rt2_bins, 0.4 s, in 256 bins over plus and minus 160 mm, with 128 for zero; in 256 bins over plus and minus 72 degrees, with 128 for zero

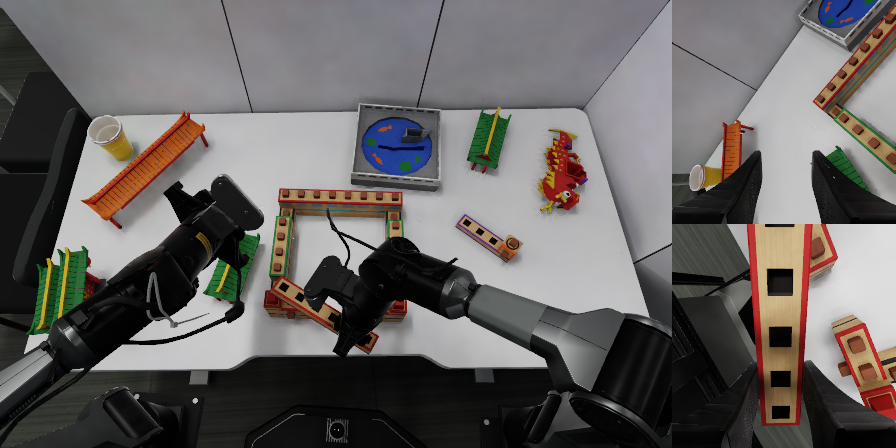R 148 -14 138, -14 21 -97, 86 -46 -23, 31. L 303 177 264, 75 -8 -65, -56 -61 -56, 37. Camera 2 -5 852, 42 2 -91, 1 -100 -2

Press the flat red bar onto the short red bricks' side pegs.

0 140 128 142 138 140 105 255 102 89 117 153 113 73 162
